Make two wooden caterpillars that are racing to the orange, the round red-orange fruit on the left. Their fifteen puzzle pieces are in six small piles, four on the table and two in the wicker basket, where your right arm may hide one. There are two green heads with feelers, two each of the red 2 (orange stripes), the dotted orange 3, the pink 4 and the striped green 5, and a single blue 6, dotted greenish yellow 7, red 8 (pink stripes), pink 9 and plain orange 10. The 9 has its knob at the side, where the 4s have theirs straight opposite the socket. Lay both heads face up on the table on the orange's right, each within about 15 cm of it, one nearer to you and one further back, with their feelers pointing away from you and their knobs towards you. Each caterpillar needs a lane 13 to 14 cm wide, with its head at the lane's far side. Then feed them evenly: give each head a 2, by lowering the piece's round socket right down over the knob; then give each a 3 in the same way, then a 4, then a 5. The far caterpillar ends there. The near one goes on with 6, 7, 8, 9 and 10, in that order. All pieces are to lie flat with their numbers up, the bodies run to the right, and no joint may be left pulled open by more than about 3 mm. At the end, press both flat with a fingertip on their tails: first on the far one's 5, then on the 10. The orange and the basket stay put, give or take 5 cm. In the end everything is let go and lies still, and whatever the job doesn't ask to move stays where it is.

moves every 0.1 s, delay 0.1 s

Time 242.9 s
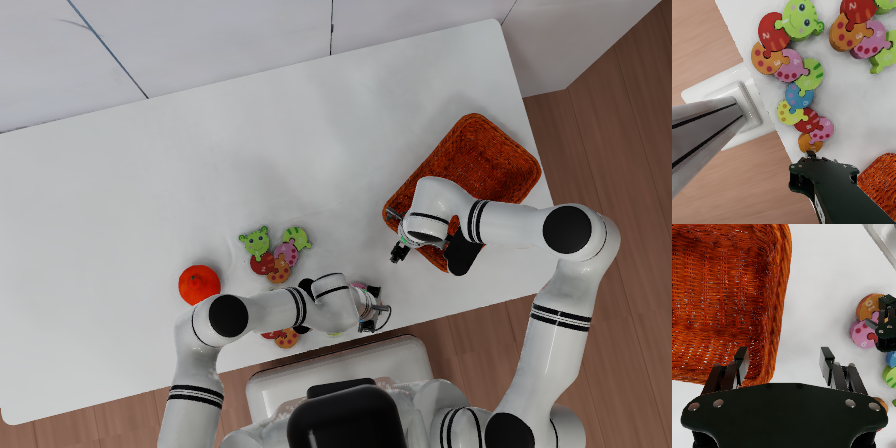C582 R532821288500600500446500416062e573706277 L521847254527596494518501598000e457735250

L501499502
L501499502
L501499502
L501499502
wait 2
L500503501
L500506501
L500507498
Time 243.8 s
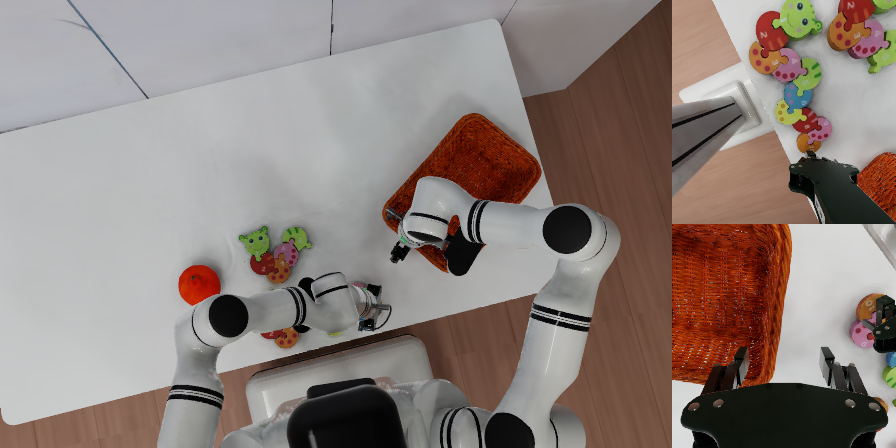C582 R532821288500600500446500416062e573706277 L521848256527596495518500598000e457736250

L501506497
L501505498
L500504497
L499504496
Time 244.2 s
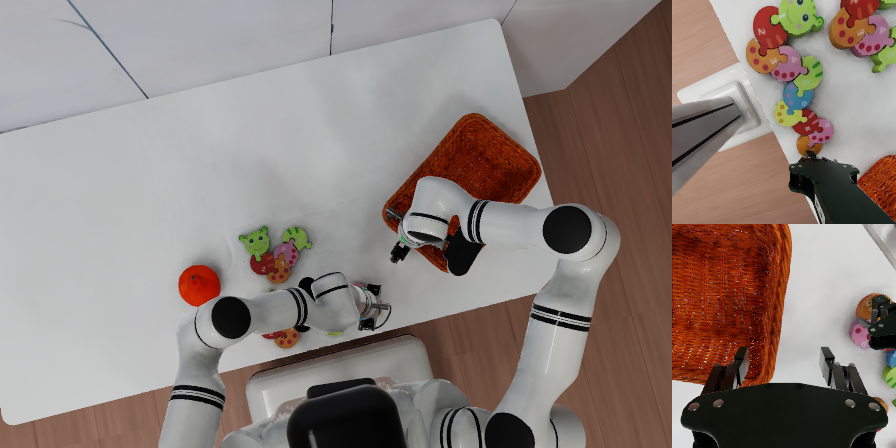C582 R532821288500600500446500416062e573706277 L521850256527596495518500598000e457737250

L498504496
L498504496
L497503497
L497503497
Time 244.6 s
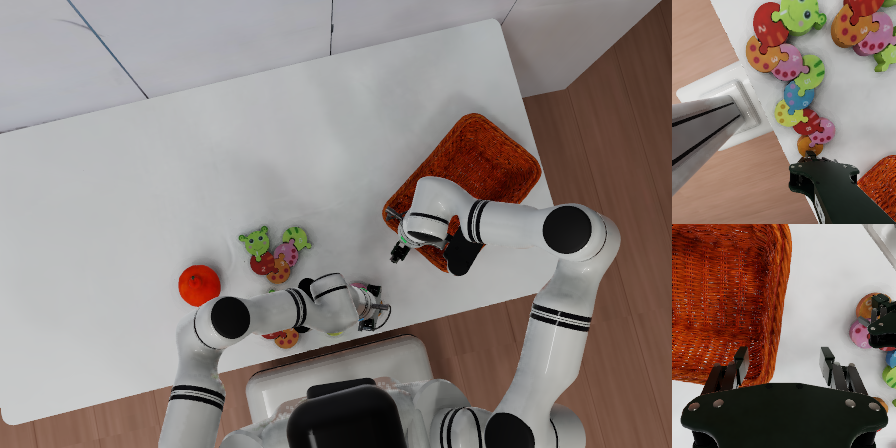C582 R532821288500600500446500416062e573706277 L521850255528596495518500598000e457737250

L497503497
L497503497
L497503497
L497503497
L497503497
L497503497
L497503497
L497503497
L497503497
L497503497
L498501498
L500499499
L500498498
L500497498
L499491498
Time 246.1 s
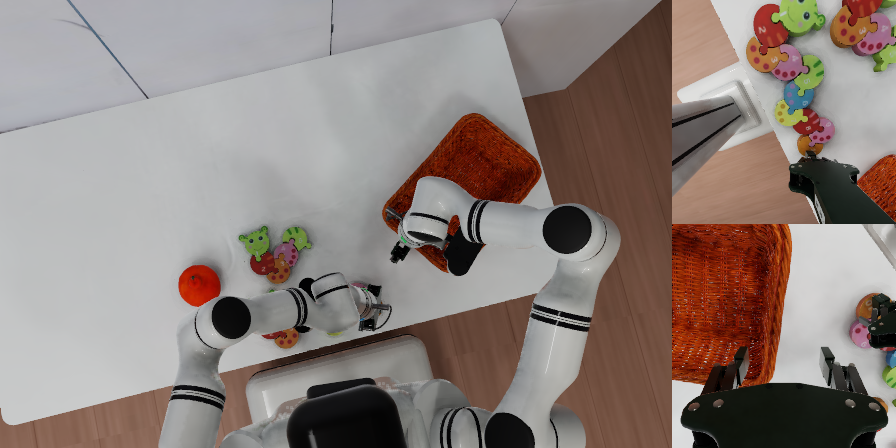C582 R532821288500600500446500416062e573706277 L521849255527596495519500598000e457736250

L499485500
L496472502501501504500
L492462502502500508500
L482460505503501512540
